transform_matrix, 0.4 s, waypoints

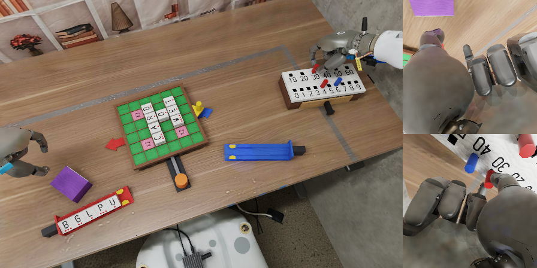R 593 -541 81, 0 0 -100, -98 19 0, 11, tips -57 -153 227, -56 -172 227, -30 -138 133, -6 -138 135, 8 -150 123. L 530 291 150, 0 0 -100, 100 -1 0, 40, tips -67 140 221, -67 191 222, -35 150 122, -17 156 123, 5 158 114. Camera 173 11 783, 41 -15 -90, -35 -94 0
right matrix: -0.188 -0.982 0.001 0.593 -0.982 0.188 0.001 -0.541 -0.001 -0.001 -1.000 0.081; gripper: 0.011; thumb: -0.057 -0.153 0.227; index: -0.056 -0.172 0.227; middle: -0.030 -0.138 0.133; ring: -0.006 -0.138 0.135; little: 0.008 -0.150 0.123
left matrix: 0.014 1.000 -0.002 0.530 1.000 -0.014 0.001 0.291 0.001 -0.002 -1.000 0.150; gripper: 0.040; thumb: -0.067 0.140 0.221; index: -0.067 0.191 0.222; middle: -0.035 0.150 0.122; ring: -0.017 0.156 0.123; little: 0.005 0.158 0.114

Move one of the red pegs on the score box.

right matrix: -0.192 -0.981 0.004 0.596 -0.981 0.192 -0.001 -0.536 0.000 -0.004 -1.000 0.099; gripper: 0.008
left matrix: 0.015 1.000 -0.002 0.530 1.000 -0.015 0.000 0.291 -0.001 -0.002 -1.000 0.151; gripper: 0.042; thumb: -0.067 0.141 0.221
